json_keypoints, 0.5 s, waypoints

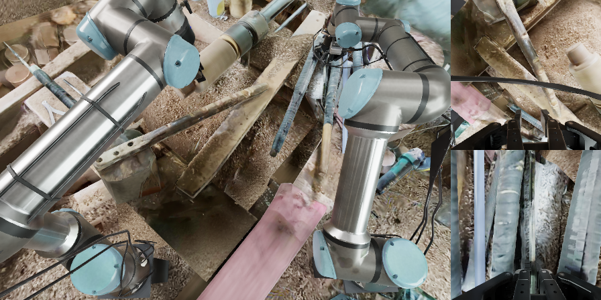R 806 -388 47, -2 -5 -100, 21 98 -5, 10. L 483 118 386, 4 -27 -96, 99 16 0, 33. Camera -17 48 968, 42 1 -91, -2 -100 -2
{"right": {"points": [807.7, -382.2, 166.8, 802.4, -403.0, 47.8, 808.8, -373.8, 46.2]}, "left": {"points": [478.6, 151.3, 501.7, 509.7, 122.7, 386.3, 457.1, 114.1, 386.5]}}

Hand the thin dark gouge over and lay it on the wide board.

{"right": {"points": [808.2, -380.4, 208.4, 804.4, -397.5, 89.2, 808.6, -377.8, 88.0]}, "left": {"points": [478.5, 150.9, 501.4, 509.7, 122.1, 386.1, 457.1, 113.6, 386.2]}}
